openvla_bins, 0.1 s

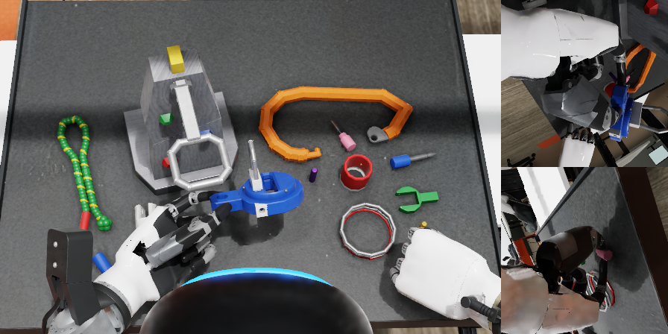R 219 135 884, 12 5 99, -94 -32 13, 13, tips 5 87 180, -5 117 177, -14 82 116, -32 84 115, -51 89 116. L -29 39 789, 83 -55 -7, 14 33 -93, 25, tips -2 -78 183, -12 -121 179, -21 -81 116, -38 -83 114, -56 -87 113. Camera 861, 3 -42 -91

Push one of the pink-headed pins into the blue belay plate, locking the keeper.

128 124 119 129 127 128 0 128 128 128 128 128 128 128 128 128 128 128 128 128 128 128 128 128 128 128 128 128 0 128 128 128 128 128 128 128 128 128 128 128 128 128 128 128
